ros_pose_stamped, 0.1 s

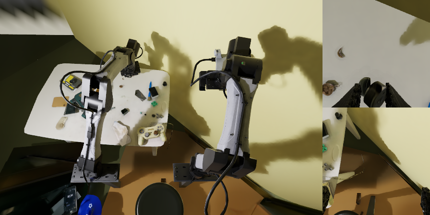R 278 -265 312, 47 3 -88, 1 -100 -3, 94. L 526 101 74, 36 7 -93, 23 -97 1, 27. Camera -137 -45 862, 49 -3 -87, -1 -100 3
right_pose: {position: {x: 0.2779, y: -0.2647, z: 0.3120}, orientation: {x: -0.970, y: -0.002, z: -0.241, w: 0.015}}
right_gripper: {position: 0.0940}
left_pose: {position: {x: 0.5262, y: 0.1011, z: 0.0739}, orientation: {x: -0.976, y: -0.115, z: -0.184, w: 0.015}}
left_gripper: {position: 0.0274}

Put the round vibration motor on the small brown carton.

right_pose: {position: {x: 0.2779, y: -0.2647, z: 0.3121}, orientation: {x: -0.970, y: -0.002, z: -0.241, w: 0.015}}
left_pose: {position: {x: 0.5163, y: 0.1421, z: 0.1094}, orientation: {x: -0.959, y: -0.170, z: -0.226, w: 0.010}}
left_gripper: {position: 0.0239}
